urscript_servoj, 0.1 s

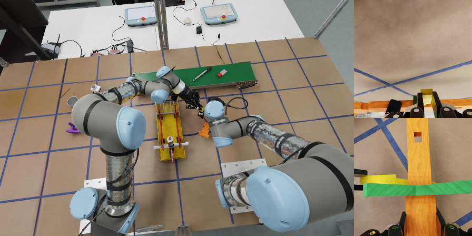R joints 99 -94 144 -155 -99 40, 367 -227 67, 24 -14 -96, -51 -86 0, 38. L joints -115 -128 -92 -57 45 -81, 452 -184 76, -36 -61 -70, 86 -50 0, 15. Camera -36 -11 1019, 42 -3 -91, -11 -99 -2
servoj([1.7277, -1.6413, 2.5170, -2.7031, -1.7276, 0.6909]) # right
rq_move(144) # right
servoj([-2.0017, -2.2422, -1.6026, -0.9862, 0.7941, -1.4099]) # left
rq_move(211) # left

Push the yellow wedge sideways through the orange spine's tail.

rq_move(255) # right
servoj([-2.0071, -2.2431, -1.6029, -0.9791, 0.7936, -1.4177]) # left
rq_move(254) # left
